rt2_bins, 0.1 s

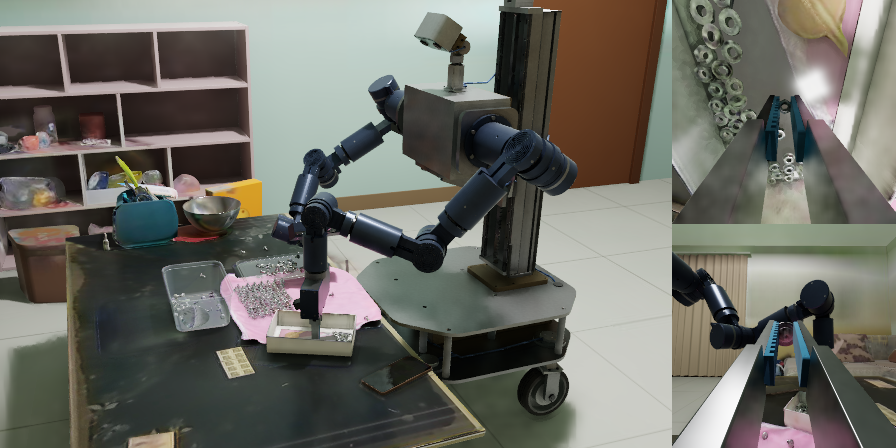R 361 6 208, 4 88 47, 100 -4 0, 12. L 484 248 12, 0 0 -100, -48 -88 0, 9. Camera 958 1674 848, -33 -88 -34, -94 35 0

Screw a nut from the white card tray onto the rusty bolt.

0 128 128 128 128 128 128 255 128 128 132 128 128 128 255
